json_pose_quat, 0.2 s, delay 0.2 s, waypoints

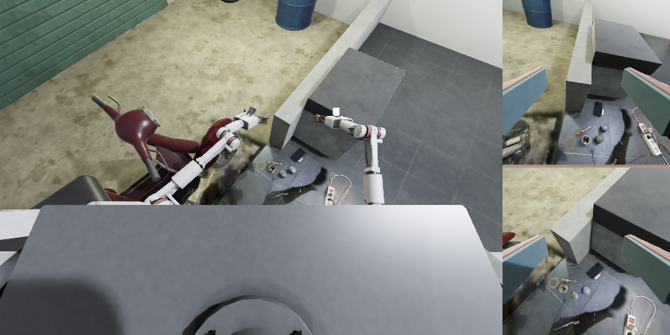R 705 -386 748, 74 3 -67, 1 -100 -2, 78. L 719 -57 762, 69 -57 -44, -55 -81 18, 78. Base. Camera 117 1 1491, 37 0 -93, 0 -100 0
{"right": {"position": [0.705, -0.386, 0.748], "rotation": [0.014, -0.913, -0.001, -0.407], "gripper": 0.078}, "left": {"position": [0.719, -0.057, 0.762], "rotation": [0.227, 0.825, -0.204, 0.476], "gripper": 0.078}, "base": [0.000, 0.000, 0.000]}

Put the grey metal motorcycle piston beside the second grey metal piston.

{"left": {"position": [0.719, -0.056, 0.761], "rotation": [0.227, 0.823, -0.204, 0.479]}, "base": [0.000, -0.006, 0.039]}
